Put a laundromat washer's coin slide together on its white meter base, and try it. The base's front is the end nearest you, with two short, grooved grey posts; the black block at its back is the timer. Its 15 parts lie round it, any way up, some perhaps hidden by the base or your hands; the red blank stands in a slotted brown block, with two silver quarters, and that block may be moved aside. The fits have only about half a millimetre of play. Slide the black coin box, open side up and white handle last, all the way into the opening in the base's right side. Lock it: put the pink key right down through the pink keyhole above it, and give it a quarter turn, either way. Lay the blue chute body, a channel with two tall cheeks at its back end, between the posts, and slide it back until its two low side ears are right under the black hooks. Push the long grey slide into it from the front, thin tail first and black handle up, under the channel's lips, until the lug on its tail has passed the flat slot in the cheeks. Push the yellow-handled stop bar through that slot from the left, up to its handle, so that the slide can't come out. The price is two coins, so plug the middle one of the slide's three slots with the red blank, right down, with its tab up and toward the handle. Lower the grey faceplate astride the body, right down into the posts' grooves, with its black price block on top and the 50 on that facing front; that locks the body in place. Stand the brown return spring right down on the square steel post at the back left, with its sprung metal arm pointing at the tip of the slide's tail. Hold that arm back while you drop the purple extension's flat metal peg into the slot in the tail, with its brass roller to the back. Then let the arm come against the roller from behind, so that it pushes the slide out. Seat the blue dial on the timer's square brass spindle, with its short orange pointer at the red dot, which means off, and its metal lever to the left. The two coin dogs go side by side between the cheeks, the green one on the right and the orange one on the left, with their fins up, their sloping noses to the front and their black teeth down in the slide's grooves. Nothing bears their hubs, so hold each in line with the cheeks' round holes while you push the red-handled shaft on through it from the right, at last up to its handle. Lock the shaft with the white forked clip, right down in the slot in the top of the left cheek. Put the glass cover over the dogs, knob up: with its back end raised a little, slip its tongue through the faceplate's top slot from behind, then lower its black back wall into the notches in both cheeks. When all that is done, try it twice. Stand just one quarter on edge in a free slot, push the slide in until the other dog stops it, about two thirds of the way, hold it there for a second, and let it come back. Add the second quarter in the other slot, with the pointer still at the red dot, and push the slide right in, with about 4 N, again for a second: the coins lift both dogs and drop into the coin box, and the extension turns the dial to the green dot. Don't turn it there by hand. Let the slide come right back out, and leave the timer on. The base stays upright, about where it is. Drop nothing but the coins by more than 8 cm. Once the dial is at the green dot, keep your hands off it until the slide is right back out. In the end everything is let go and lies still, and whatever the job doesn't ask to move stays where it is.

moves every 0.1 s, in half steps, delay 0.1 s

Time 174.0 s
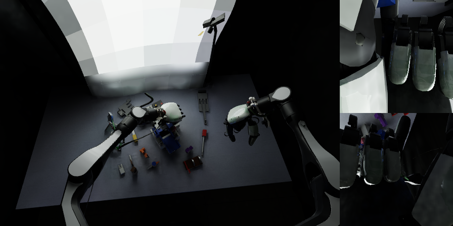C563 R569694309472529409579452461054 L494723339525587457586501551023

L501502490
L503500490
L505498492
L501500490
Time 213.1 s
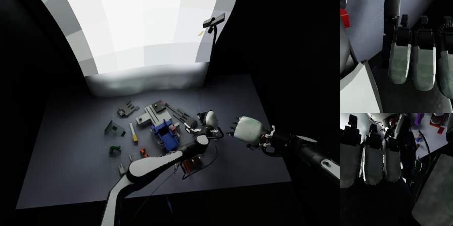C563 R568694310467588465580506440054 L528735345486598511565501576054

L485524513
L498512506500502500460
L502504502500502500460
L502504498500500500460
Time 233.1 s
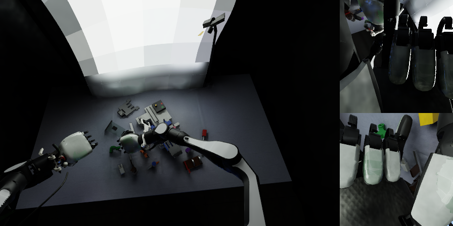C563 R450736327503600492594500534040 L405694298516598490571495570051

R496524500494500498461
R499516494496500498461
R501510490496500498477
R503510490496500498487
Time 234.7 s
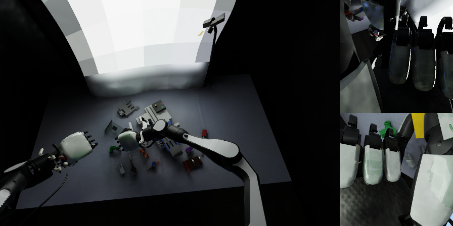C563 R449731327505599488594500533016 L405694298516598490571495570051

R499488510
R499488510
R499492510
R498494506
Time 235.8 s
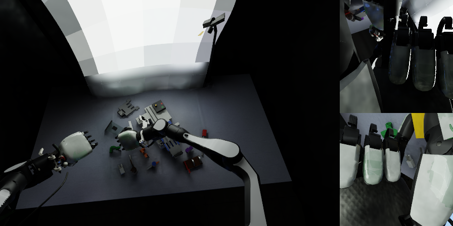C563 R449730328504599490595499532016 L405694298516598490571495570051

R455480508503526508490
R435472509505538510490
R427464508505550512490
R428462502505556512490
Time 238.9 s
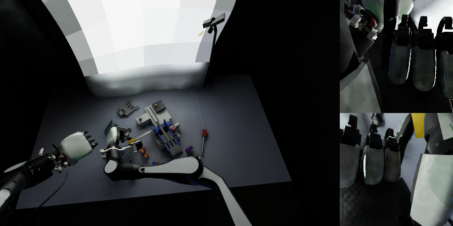C563 R448726321503600500550499414016 L405694298516598490571495570051

R510502505
R510502505
R510500505
R509500507
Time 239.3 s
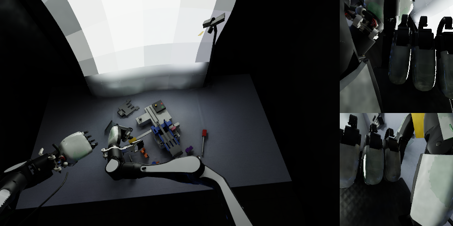C563 R450726322504600501550499414016 L405694298516598490571495570051

R509502507
R508502505
R506502502
R504500502
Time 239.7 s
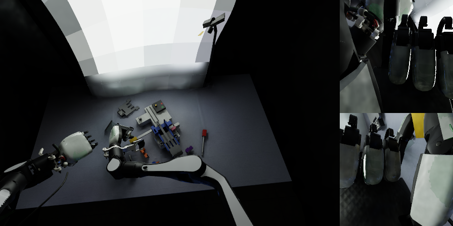C563 R450726322503600500551499414016 L405694298516598490571495570051

R504500502
R504502502
R504502502
R504500502
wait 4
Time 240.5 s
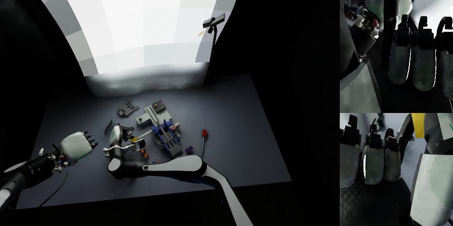C563 R451727322504600500551498414016 L405694298516598490571495570051

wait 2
R496500498
R492500495
R488500495
R485500493498500502490
R485500493
R490500495498500504490
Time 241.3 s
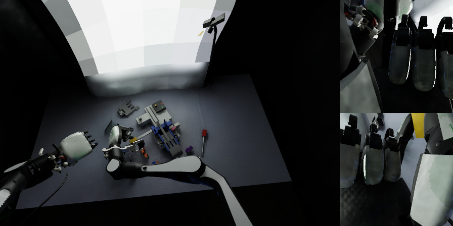C563 R450726322504600500550498414016 L405694298516598490571495570051

R496500498
hold
hold
hold
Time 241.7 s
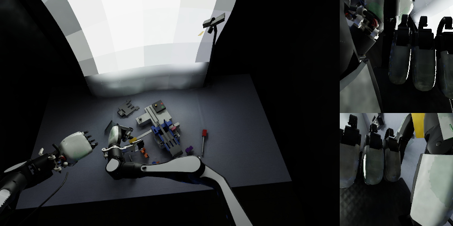C563 R450726322503600500550498414016 L405694298516598490571495570051

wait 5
R502502500498498500490
hold
R502502502
hold
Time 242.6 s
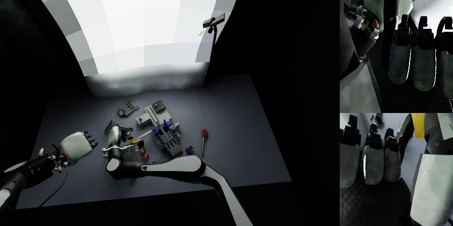C563 R449727321502600499551498414016 L405694298516598490571495570051

R506502502
R508502505
R506504504
R502506502
R502502498
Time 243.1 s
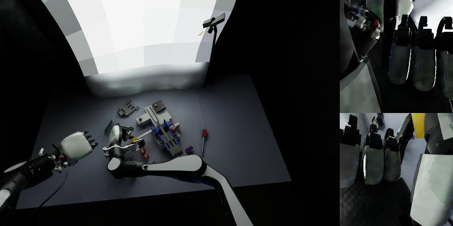C563 R450727322502600499551498414016 L405694298516598490571495570051

R506498499
R506496499
R506496500
R506498502
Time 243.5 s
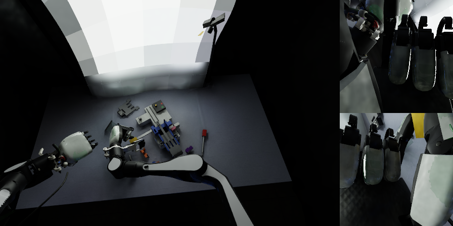C563 R450726322502600499551498414016 L405694298516598490571495570051

R503498506
R500502504
R496504500
R496506500
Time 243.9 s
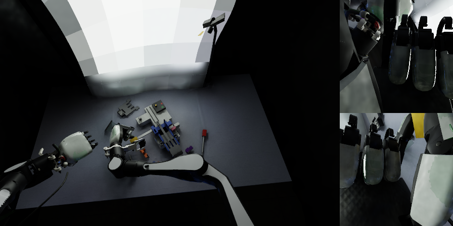C563 R451726322502600499551498414016 L405694298516598490571495570051

R496508500
R498508500
R500508500
R504500500
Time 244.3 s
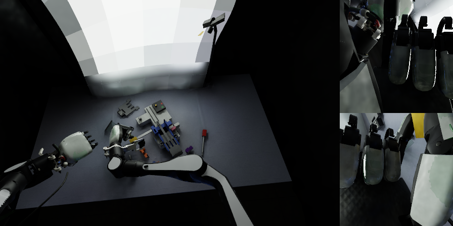C563 R450727322502600499551498414016 L405694298516598490571495570051

R510494499
R510496503
R511502507
R507504507
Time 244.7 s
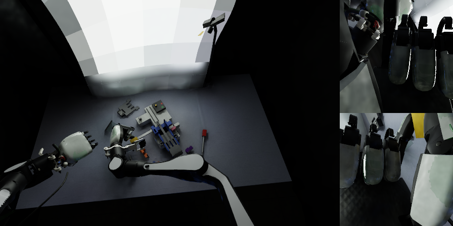C563 R451727322502600498551498414016 L405694298516598490571495570051

R504502504
R504502504
R504502502
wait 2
R504502504
R502500502
hold
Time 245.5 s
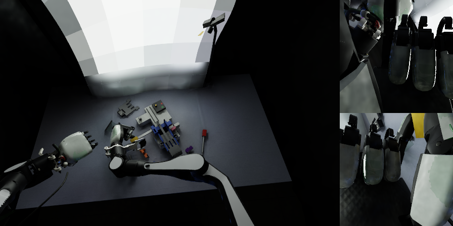C563 R451727323502600498551498414016 L405694298516598490571495570051

hold
R498498500500502498490
R496498500500504498490
R498500500
R502502498
R500504498
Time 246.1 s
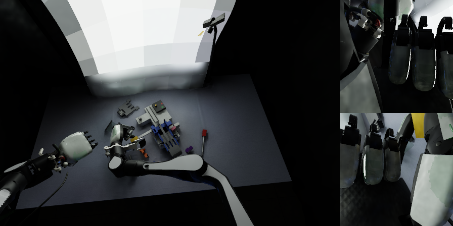C563 R451727323503600499550497414016 L405694298516598490571495570051

R496504500
R498500500
R502498500
hold
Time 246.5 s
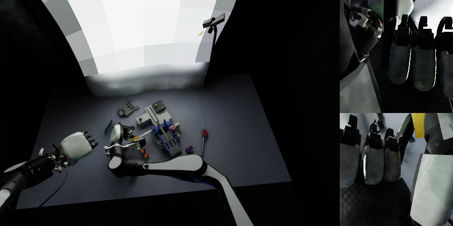C563 R451727323503600499550497414016 L405694298516598490571495570051

hold
hold
hold
R502502500500502500507
R504504500
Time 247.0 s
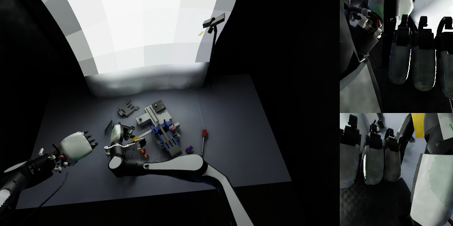C563 R452727323503600499550497414016 L405694298516598490571495570051

R508504505
R509504507500498500500
R508504505
R504504502
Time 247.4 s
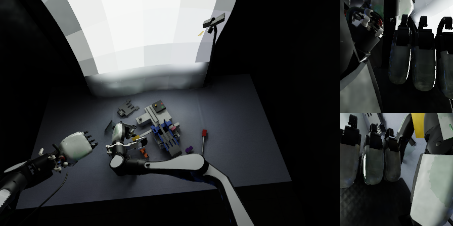C563 R453727324503600499549498413016 L405694298516598490571495570051

hold
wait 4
R500502500
R502500500
R510502505
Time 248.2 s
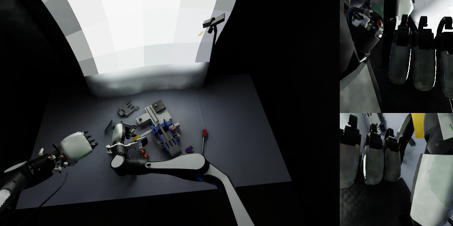C563 R453727325503600499550498414016 L405694298516598490571495570051

R517502509
R523502514
R527500516
R531500519
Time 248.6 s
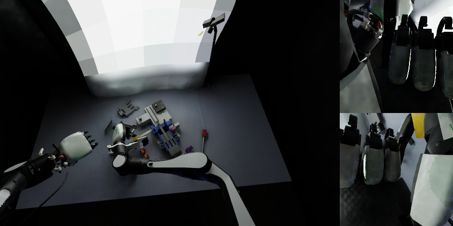C563 R453727324502600498552498415016 L405694298516598490571495570051

R531500519502506498500
R534500521502508498500
R538500523502508496500
R542502526502508494500
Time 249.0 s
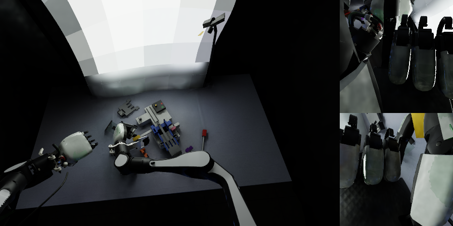C563 R454727325500600497554498416016 L405694298516598490571495570051

R542502526502508494500
R540500525502508494500
R538500523504510494500
R538500523505510492500
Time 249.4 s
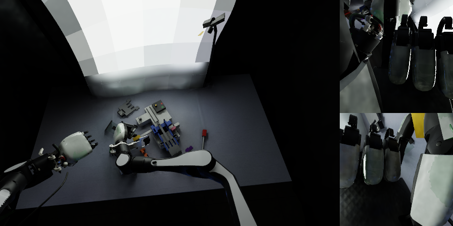C563 R454727325499600497555498416016 L405694298516598490571495570051

R538500523505510492500
R538500523505510492500
R536500523505510492500
R534500521502510494500
R534500521502510494500
R534500521502508494500
R533500519504508494500
R533500519504510494500
R531500519503510492500
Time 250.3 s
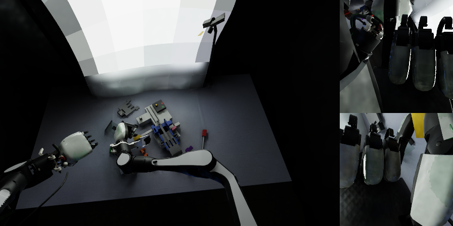C563 R455727325499600497555498416016 L405694298516598490571495570051

R531498517503508492500
R531498517504508494500
R531498517504508494500
R531498517502508494500
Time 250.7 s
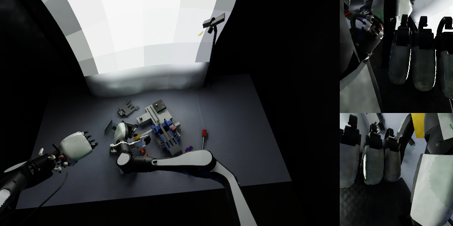C563 R455727325499600497555498416016 L405694298516598490571495570051

R531500517502510494500
R529498516504510494500
R529498516504508494500
R529500516502508494500
R531500517502510494500
R527498516504510494500
R523498514504510494500
R517496511504510494500
R513492511504508494500
R511492509504508494500
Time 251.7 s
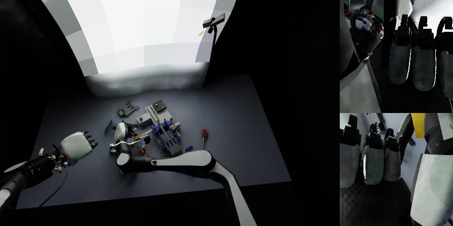C563 R455727326499600497554498416016 L405694298516598490571495570051

R507492507502508494500
R504492502502506496500
R502492500504504496500
R498492502500504502500
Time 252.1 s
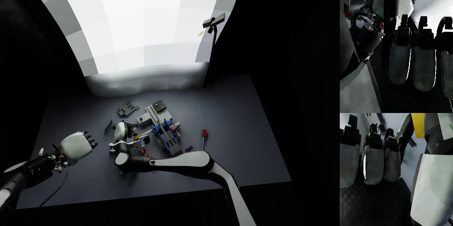C563 R455727326500600497552498415016 L405694298516598490571495570051

R496494502498502506500
R498494502
R498494500
R496496498
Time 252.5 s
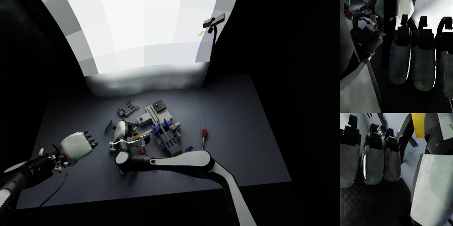C563 R455727326498600496551498414016 L405694298516598490571495570051

R494496498
R494496498
R494496498
R494496498
R494496498
R496498498
R496500498
R496500496
R496500498
R496500498
R496500498
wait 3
R504502498
R508506499500500496500
R510506501
R508506501
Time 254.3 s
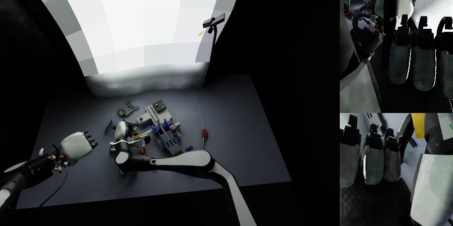C563 R455727326499600497551498414016 L405694298516598490571495570051

R508502503
R508498503
R508496505
R508494505
R507494509
R511496511
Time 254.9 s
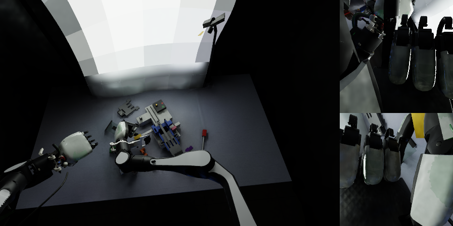C563 R455727326499600496551497414016 L405694298516598490571495570051

R507498509
R503500506
R505504506
R508508505
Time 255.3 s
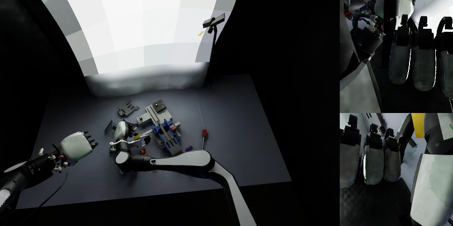C563 R455727326499600496551497414016 L405694298516598490571495570051

R509506507
R511506507
R509500507
R509494509
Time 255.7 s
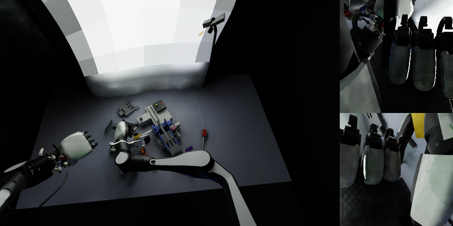C563 R455727326499600497551497414016 L405694298516598490571495570051

R509496509
R509496509
R509498509
R511498509
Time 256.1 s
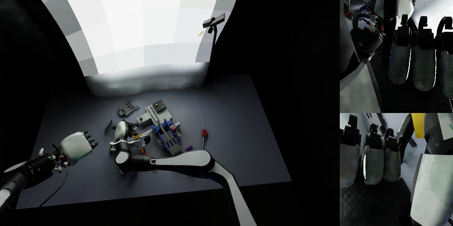C563 R455727326499600496551497414016 L405694298516598490571495570051

R511498509
R509498509
R509498509
R509498507
R507498507
R507498507
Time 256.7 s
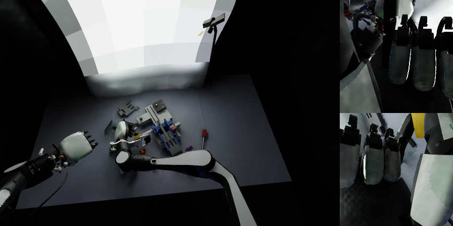C563 R455727326499600496551497414016 L405694298516598490571495570051

R505498506
R506498504
R504498504
R504498504
R504498504
R504498504
R504500504
R504500502
R504498502
R502500502
hold
R504502502
R504502502
R512504505
R519506508
R525506512
R527506514
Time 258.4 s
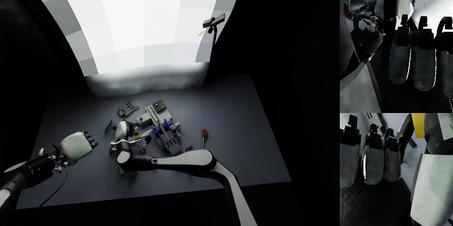C563 R456727327499600496552497415016 L405694298516598490571495570051

R529506514
R523508510
R521506510
R523508510
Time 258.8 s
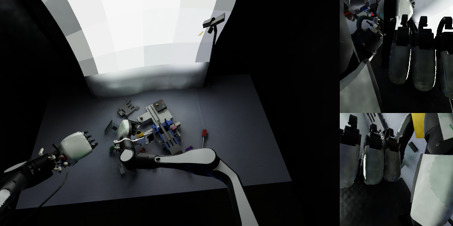C563 R459726329499600497552498415016 L405694298516598490571495570051

R525508510
R521508508
R516508505
R514508503
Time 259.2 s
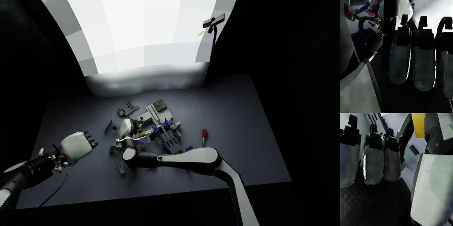C563 R461726330499600497552498415016 L405694298516598490571495570051

R510508501
R508508501
R508508499
R508506499
R506506499
R506508499
R506506499
R506506499
R506506499
R506506499
R504506498
R504506498
R504506498
R506506499
R502506498
R500506498
R496502496
R490500495
